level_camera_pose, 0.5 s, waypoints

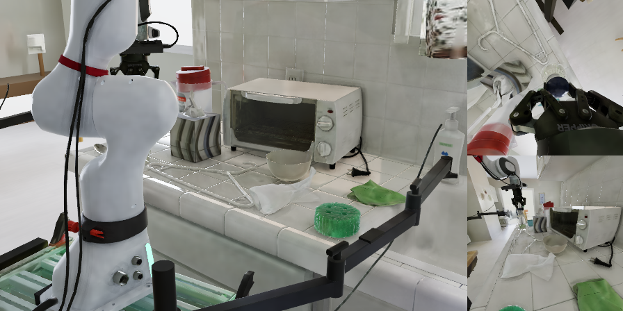R -283 335 1500, 0 100 0, -97 0 -24, 58. Camera 529, 0 32 95, 100 1 0
R429584625500600500403500476058

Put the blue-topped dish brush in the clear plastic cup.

R429584624500600500403500477030
